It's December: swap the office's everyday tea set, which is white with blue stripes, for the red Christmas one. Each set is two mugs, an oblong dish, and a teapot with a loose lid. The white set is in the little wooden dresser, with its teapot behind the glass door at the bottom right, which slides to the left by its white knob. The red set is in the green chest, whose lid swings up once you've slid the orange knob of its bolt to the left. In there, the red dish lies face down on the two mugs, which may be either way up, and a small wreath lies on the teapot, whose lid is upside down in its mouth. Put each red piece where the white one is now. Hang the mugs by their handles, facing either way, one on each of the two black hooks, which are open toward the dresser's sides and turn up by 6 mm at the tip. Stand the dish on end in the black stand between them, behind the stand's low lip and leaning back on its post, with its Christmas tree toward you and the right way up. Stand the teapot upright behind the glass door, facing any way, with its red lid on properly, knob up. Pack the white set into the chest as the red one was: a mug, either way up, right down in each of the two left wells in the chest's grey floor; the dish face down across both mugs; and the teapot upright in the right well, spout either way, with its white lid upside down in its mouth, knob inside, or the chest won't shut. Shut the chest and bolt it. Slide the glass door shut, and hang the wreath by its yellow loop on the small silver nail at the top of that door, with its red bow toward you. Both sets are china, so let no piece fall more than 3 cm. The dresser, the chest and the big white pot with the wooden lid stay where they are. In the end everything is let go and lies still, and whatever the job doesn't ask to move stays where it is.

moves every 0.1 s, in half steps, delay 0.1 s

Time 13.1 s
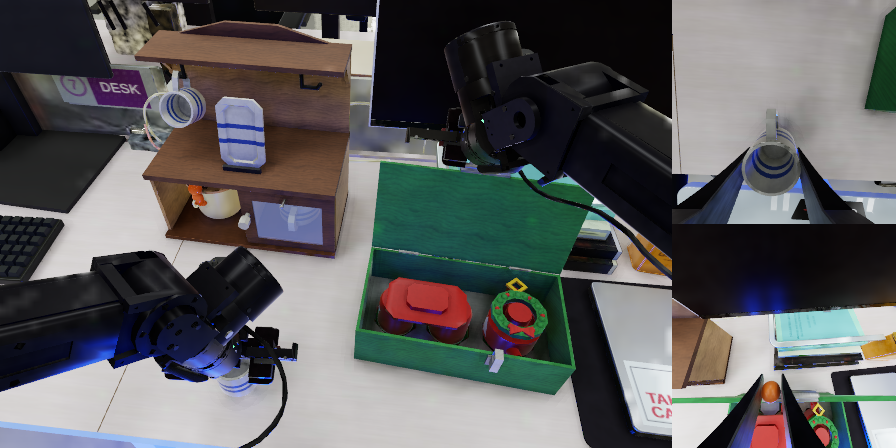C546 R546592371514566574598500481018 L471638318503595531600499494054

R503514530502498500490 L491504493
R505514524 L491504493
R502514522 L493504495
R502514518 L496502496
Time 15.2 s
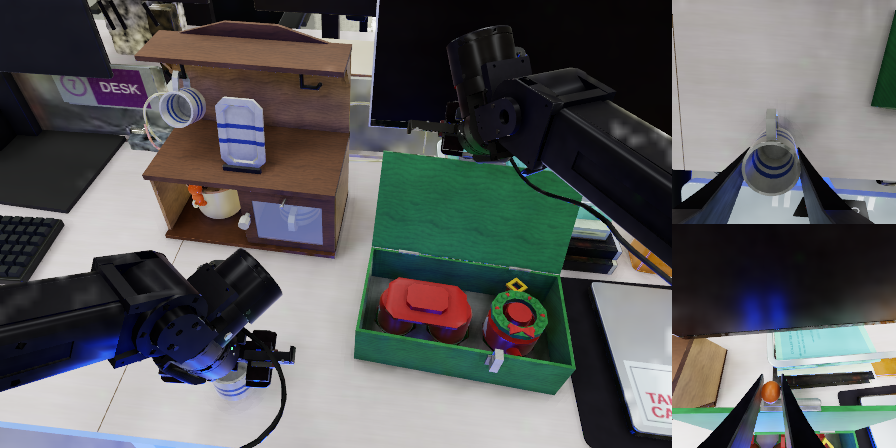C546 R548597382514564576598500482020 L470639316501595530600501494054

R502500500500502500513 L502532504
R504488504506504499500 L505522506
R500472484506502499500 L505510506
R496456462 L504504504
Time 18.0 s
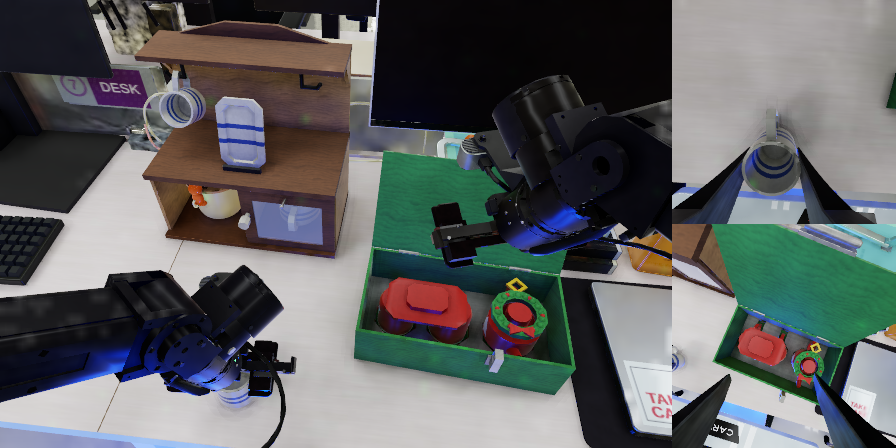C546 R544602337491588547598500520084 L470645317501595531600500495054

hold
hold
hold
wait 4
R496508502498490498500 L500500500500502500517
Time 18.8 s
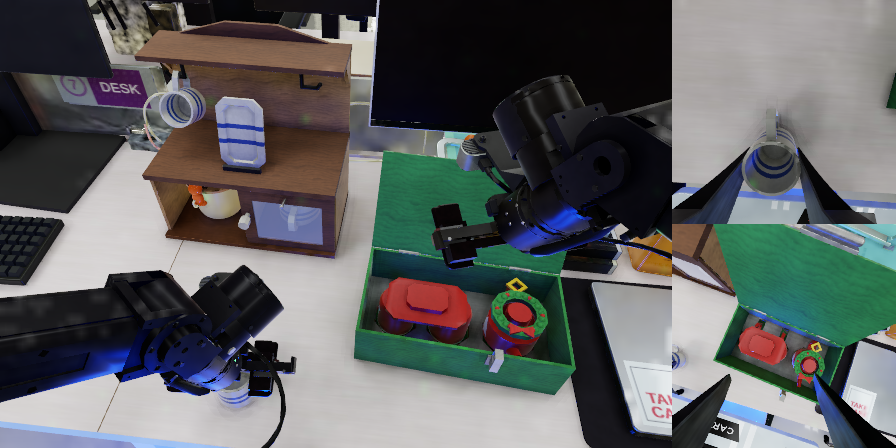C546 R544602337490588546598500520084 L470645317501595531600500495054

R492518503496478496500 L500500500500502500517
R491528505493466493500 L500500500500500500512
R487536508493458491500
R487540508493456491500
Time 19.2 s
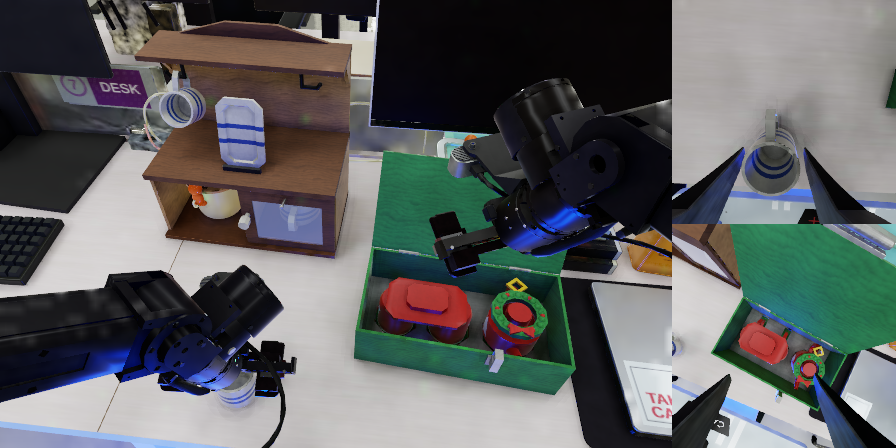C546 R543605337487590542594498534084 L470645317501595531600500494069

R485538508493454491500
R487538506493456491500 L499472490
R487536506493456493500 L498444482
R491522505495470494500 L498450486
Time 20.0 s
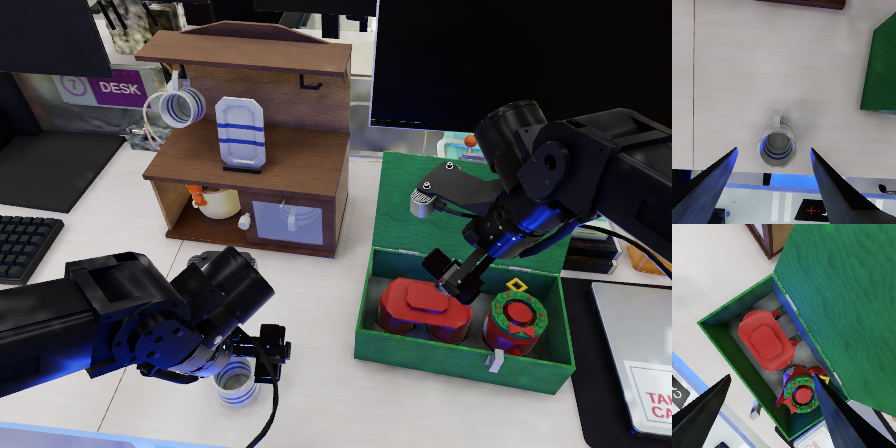C546 R540617339479594527568495573084 L469633318502592539600500494085

R488526503493464493500 L497468563532504496500
R492524501493472495500 L498474553526502497500
R492526499493472495500 L500474554528502497500
R490528501493466495500 L499470564534504496500
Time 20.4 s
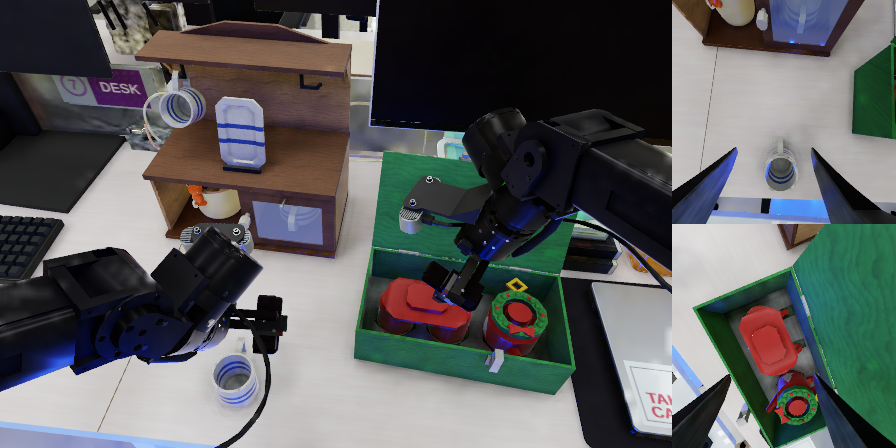C546 R538621340478596520553495584084 L468629328505584553600499493086

R490524501494472497500 L500472552528502497500
R490526499492470497500 L502468556530502497500
R488528501491466495500 L499468564536504496500
R492524497493472495500 L500472552530502497500
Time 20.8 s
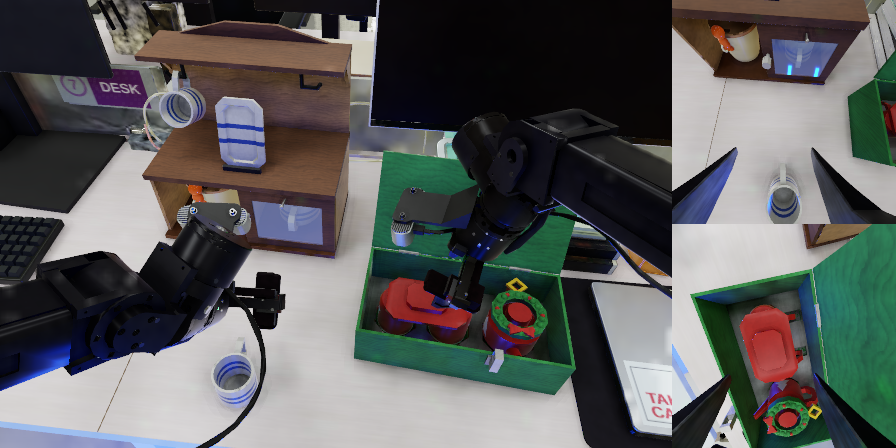C546 R537625341478597513537496593084 L468625338507574567600499491086

R493522495493476495500 L502466556530504497500
R492520499494474497500 L501464566536504496500
R494520497494480497500 L500472552528502495500
R495512494496490498500 L502466554530502495500
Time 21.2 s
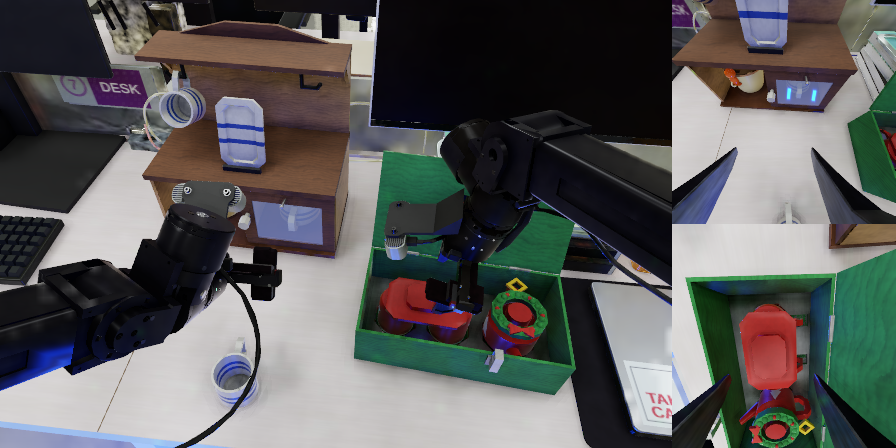C546 R536629341480598506522498598084 L467621348509560580599499490086

R495502494 L501462566536504496500
R496502496 L502470552530504497500
R496502496 L506464552532506494500
R496502496 L505460564536506494500
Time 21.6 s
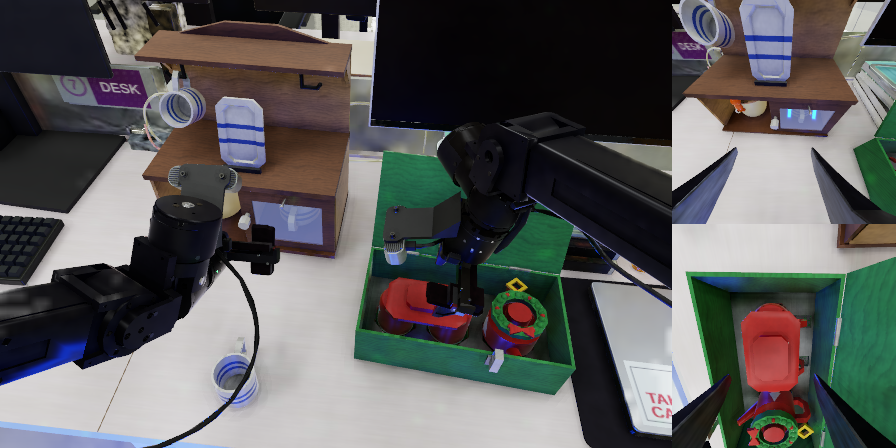C546 R536630341481598505519498598084 L466617358510545589599500489086

R498502496 L504466550530504495500
L506460550532506494500
L505458560536506494500
L503464548530504495500
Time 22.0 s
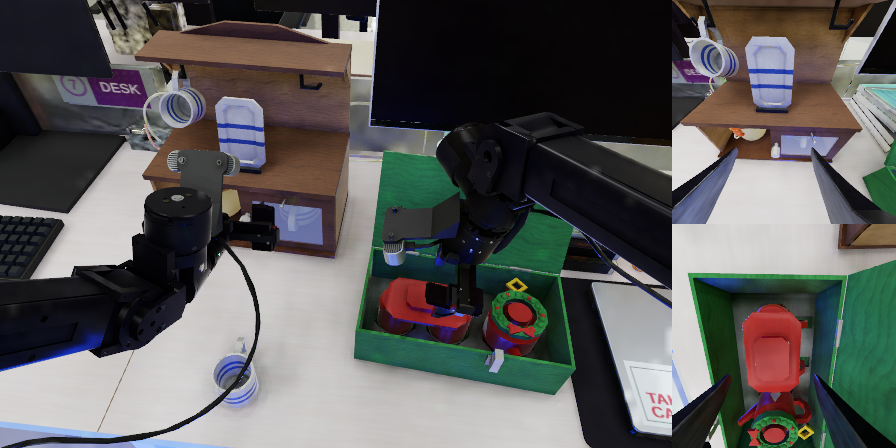C546 R536630341480598505519499598084 L466613368512529595599500488086

L505458544530506495500
L507458544530506495500
L503464542528504497500
L506464532524504497500
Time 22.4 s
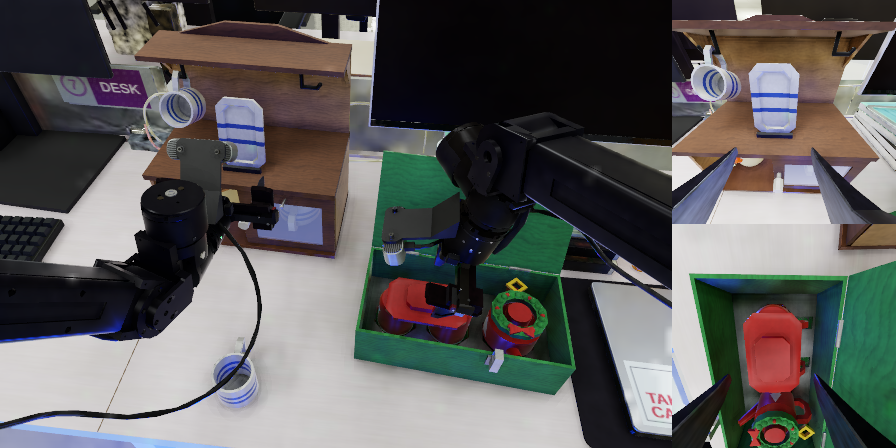C546 R536630341480598505519499598084 L466610377513515598599500486086

L504470518518504496500
L506474515516504496500
L506478517514504498500
L504478518514504498500
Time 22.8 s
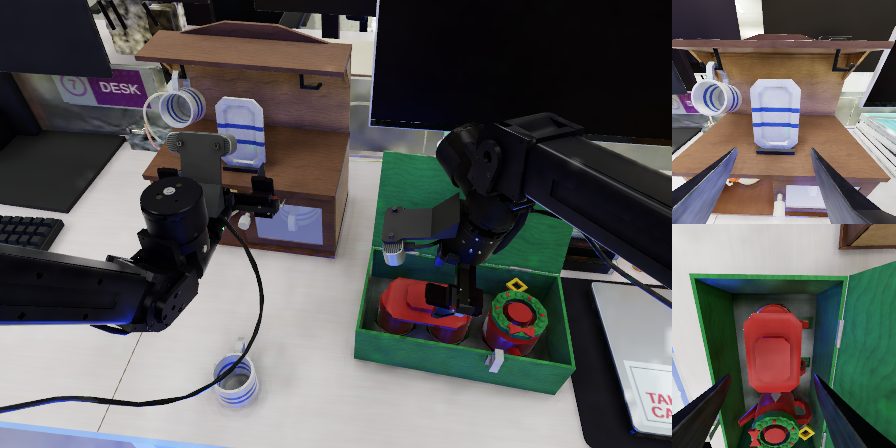C546 R536630341480598505519499598084 L466607381514506599599500486086

L504478516514504498500
L504478516514504496500
L504478516514504496500
L504478514512504499500
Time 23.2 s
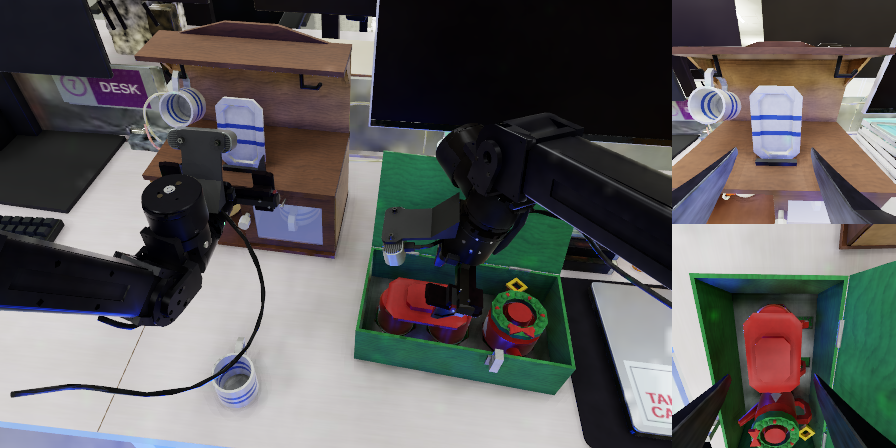C546 R536630341480598505519499598084 L466606384514501599599500486086

L505482508508504499500
L506484501506504499500
L504486500506504499500
L504488500506504499500
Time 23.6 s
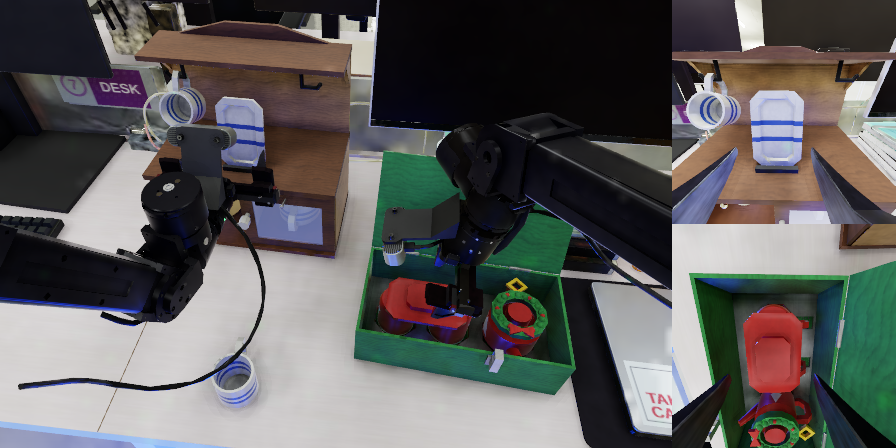C546 R536630341480598505519499598084 L465605385515499599599500485086

L504488500506504499500
L504492500
L502496500
hold
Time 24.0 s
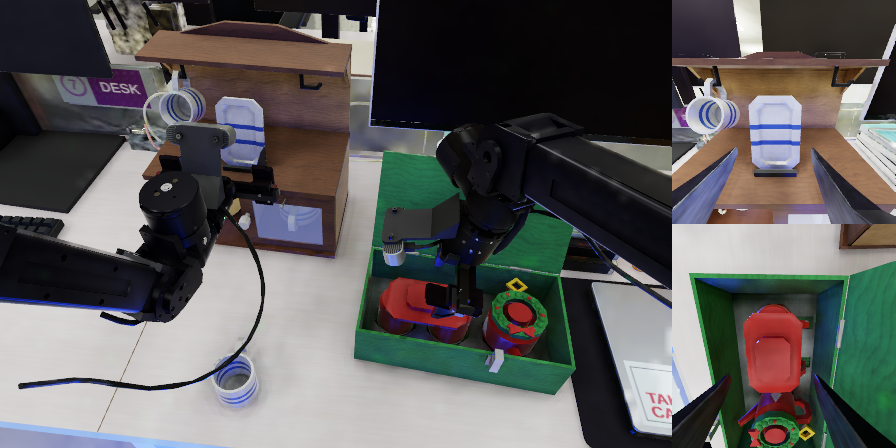C546 R536630341480598505519499598084 L466604385516496599599500484086

hold
hold
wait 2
R500516500 L502500516
R500530500 L501498528
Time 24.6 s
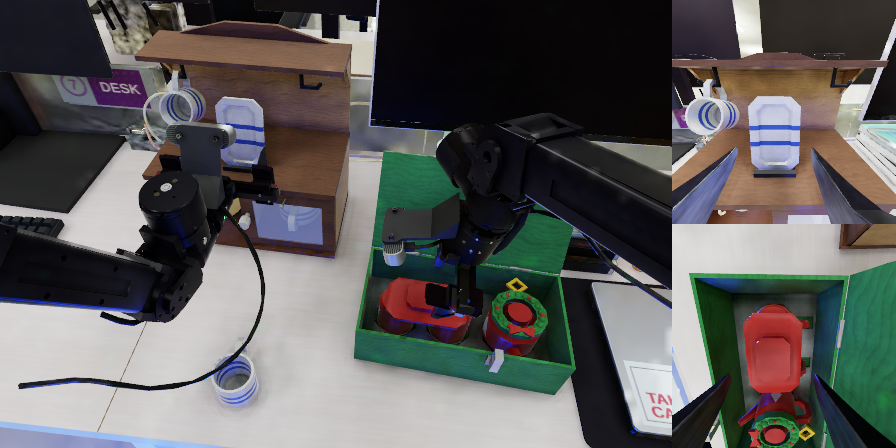C546 R536630340480598504519499598084 L466603386516496599599500484086

R500532502500500500500 L501498530
R501518506 L502502518500498500500
R499514506 L504504516
R500514504 L504502516
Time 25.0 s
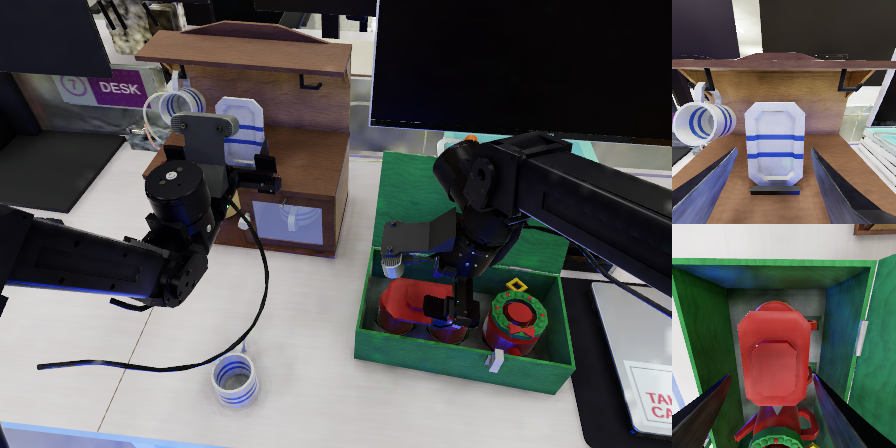C546 R536635340481598503519500598084 L467603390516495599599500484086

R500516504 L502498516
R500514504 L502500514
R499514506 L502502514
R501514506 L502502514
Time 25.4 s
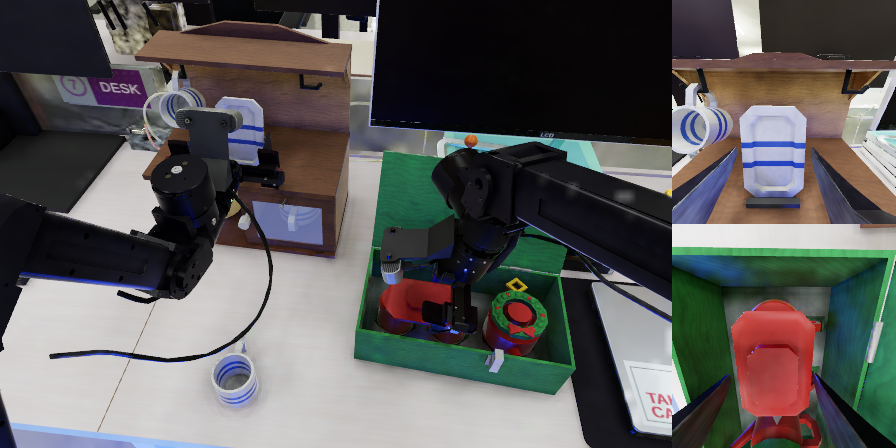C546 R536638340481598503519500598084 L467603393516494599599500484086

R501512506 L501502512
R500504504 L499504506
R500500504
hold
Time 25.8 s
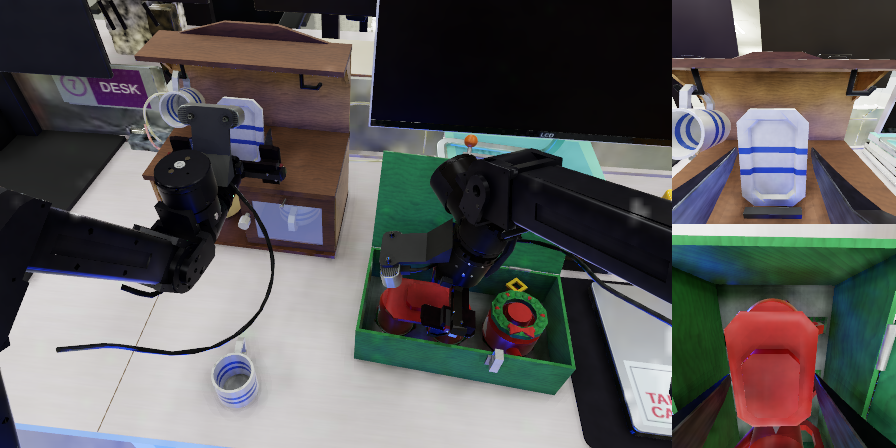C546 R536640340481598503519500598084 L467603395515494599599500484086

hold
hold
hold
R500500502500500500476 L502502500498500500474
R500500500500500500476 L500500500498500500474
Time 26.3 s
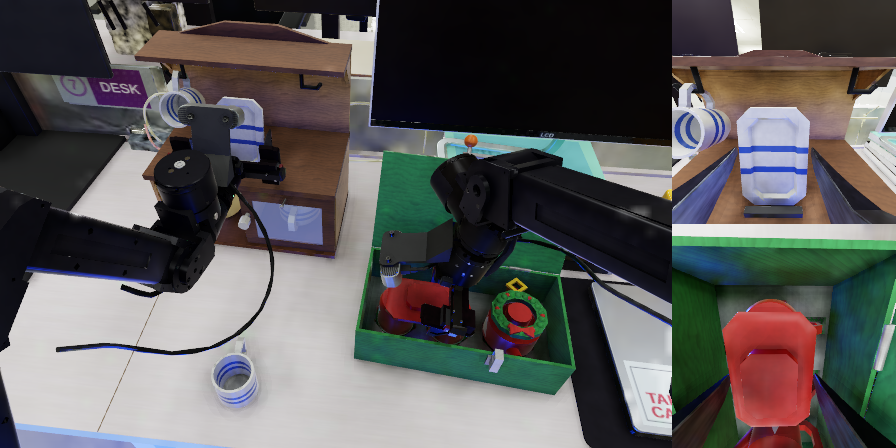C546 R536640340480598504519500598079 L467603395515495599599500485081

R500500500500500500486 L500498500500500500485
R500500500500500500491 L500498500500500500491
R500500500500500500491 L500498500500500500491
R500500500500500500491 L500498500500500500491
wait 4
R500472500 L500486500
R500444500 L500474500
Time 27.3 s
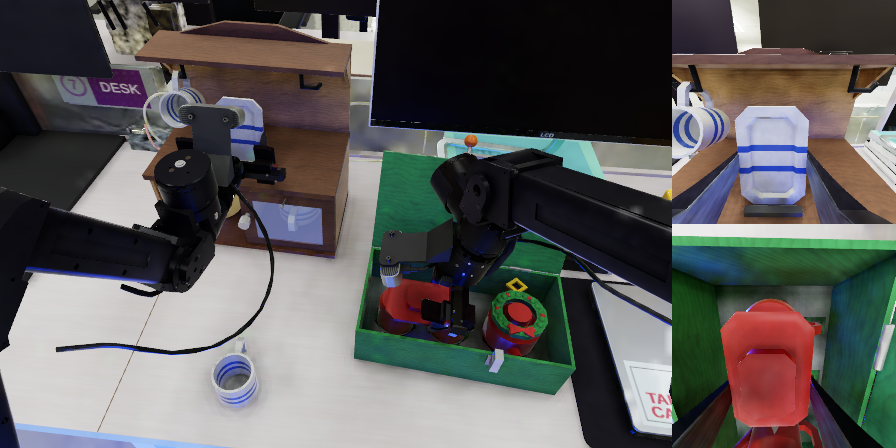C546 R536640340481598504519500598070 L467603395516496599599500484070

R497428492501498508490 L500466502
R494426483500496516490 L500458502
R485432472501492528490 L498466486
R478442466502490536490 L495474474
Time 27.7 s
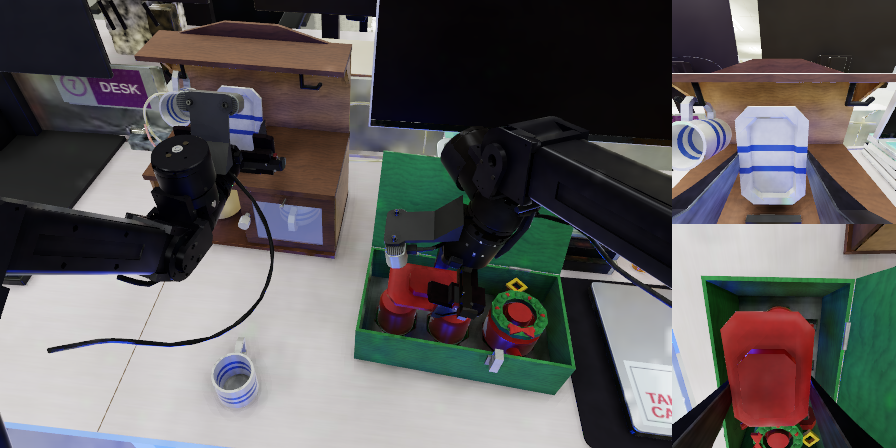C546 R535628339474597503517501599070 L467599395516497599599501484070

R476448462502488540490 L492488451
R472448463505488542490 L489500433
R479464478505492528490 L491498453
R480466482505492528490 L485502457496502502490
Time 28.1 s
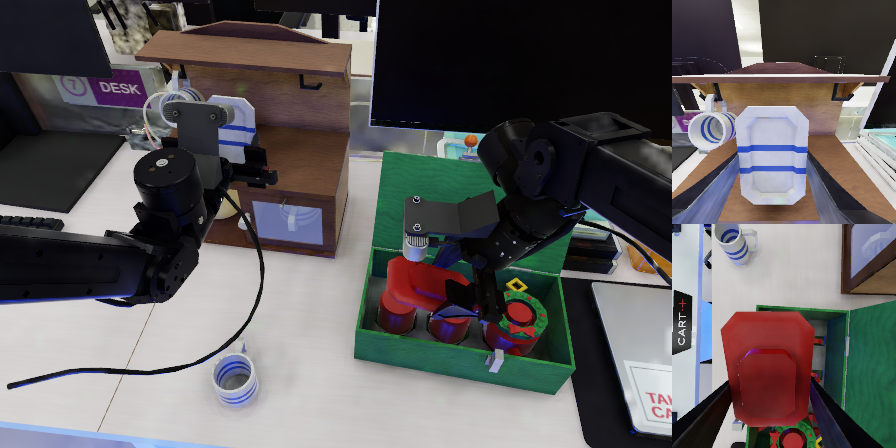C546 R531620332453588502511503599070 L466598386516498599599501484070

R479464476504492532490 L474516449489506505490
R479462476503492530490 L477518454489506507490
R479456476504490532490 L474530463481508510490
R476452468504488538490 L468542463472512515490
